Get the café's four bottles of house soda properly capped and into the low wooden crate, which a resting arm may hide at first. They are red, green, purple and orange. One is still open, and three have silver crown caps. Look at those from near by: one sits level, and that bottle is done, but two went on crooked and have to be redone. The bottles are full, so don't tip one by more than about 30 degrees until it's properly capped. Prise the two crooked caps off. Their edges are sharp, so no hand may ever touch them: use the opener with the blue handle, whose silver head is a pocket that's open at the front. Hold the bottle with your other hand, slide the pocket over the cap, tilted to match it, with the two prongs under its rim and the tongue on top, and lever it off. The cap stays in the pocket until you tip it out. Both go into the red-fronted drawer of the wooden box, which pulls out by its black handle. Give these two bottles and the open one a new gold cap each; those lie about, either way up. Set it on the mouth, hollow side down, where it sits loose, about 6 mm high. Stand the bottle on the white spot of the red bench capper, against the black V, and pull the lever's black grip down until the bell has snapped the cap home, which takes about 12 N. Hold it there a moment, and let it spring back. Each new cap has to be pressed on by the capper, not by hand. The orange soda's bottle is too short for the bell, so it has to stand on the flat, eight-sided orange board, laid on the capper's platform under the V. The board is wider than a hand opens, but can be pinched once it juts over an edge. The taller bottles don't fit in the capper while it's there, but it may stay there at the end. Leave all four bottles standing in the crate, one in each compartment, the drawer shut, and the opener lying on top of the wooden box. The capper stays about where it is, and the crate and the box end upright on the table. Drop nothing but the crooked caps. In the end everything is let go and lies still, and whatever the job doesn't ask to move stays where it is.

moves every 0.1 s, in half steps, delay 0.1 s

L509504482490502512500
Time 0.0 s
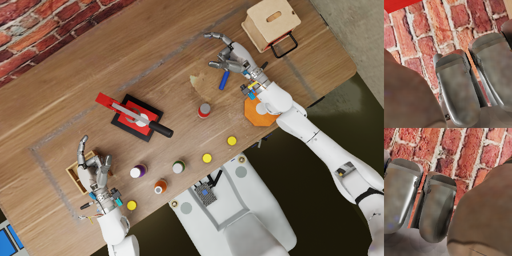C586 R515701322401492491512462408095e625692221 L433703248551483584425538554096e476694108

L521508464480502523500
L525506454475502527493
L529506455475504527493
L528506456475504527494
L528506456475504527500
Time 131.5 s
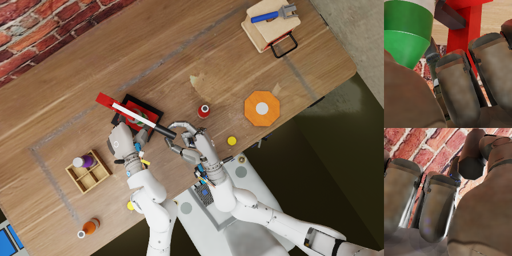C586 R486688258404499527473504404021e605703172 L458719272522583551409499542041e478697134

R505460496489500481490
R504452498486500477490
R502446497486500474490
R499442497485500471490
R497444498484500473490
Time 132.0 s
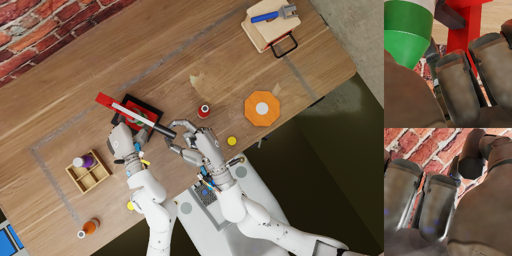C586 R486679258406522526473500404021e605702165 L458719273522583551409499542041e478697134

R493448500485500476490
R493452500487500480490 L515496491
R492456502490500482490e441502569 L529492485
R493470500494500491525e465502551 L549490479
R494480498500500500525 L561490475
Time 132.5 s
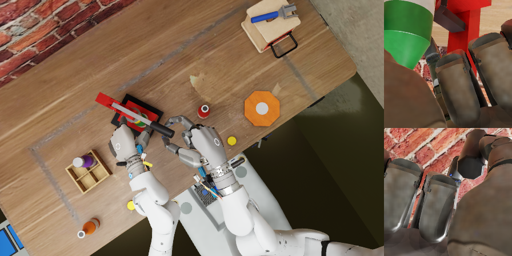C586 R485669258413544523472494404022e594702172 L460719270521584550409499541041e479698133

R522480492502498501517 L570484469
R548476488 L570478464503500499490
R543482492 L550478478
R534510491500496493500 L504476476504492500490
R539530492500492486500e543506492 L458470466503480502490
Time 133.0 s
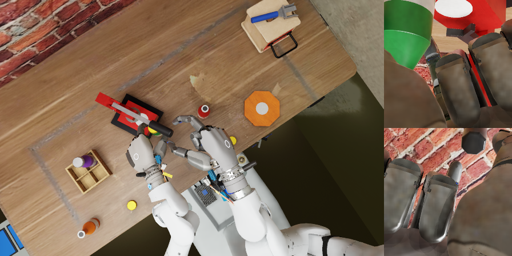C586 R491664256413544522473494404040e597703175 L473719262522584549408500540041e483700128

R550534496502492482500e555504488 L443468459503474502490
R549546501503492481500 L441470462504474500490e524510489
R545556500502492478500 L441478462504476500490e532514487
R542560501502490478500 L439486461504474500490
R528538501501494487500 L459484476504482500490
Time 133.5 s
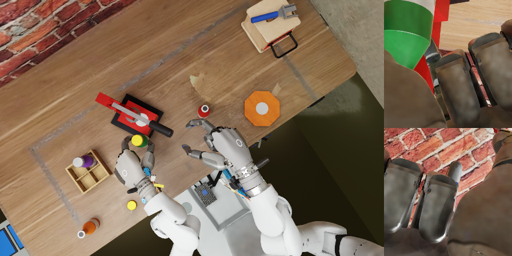C586 R501674255419557515481499402040e609704176 L459716252510585552402499520041e487702125

R529538502503494485500e540496497 L460486477504484500490
R532546499503490481500e548494503 L447488468504480500490e541514495
R541556503502490478500 L433488459503474502490e552518498
R528538501501494484500 L457496475503482499490
R528536501501494484500 L455500474502482501490
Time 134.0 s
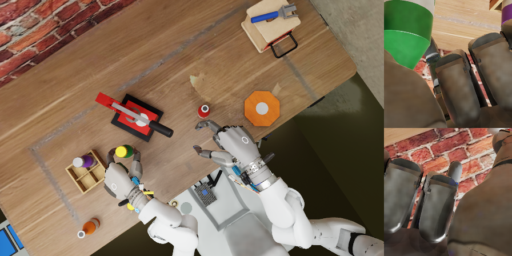C586 R508684254427568510489503401041e621703179 L448717244501584554400499503041e494704124

R531542501502490482500 L443496466503478502490
R539552502504488479500 L432498458503474502490e548510507
R528536501503494485500 L454494475503482502490e556512510
R528536501501494484500 L456502472501482498490
R532544499502490482500 L443502463502478501490
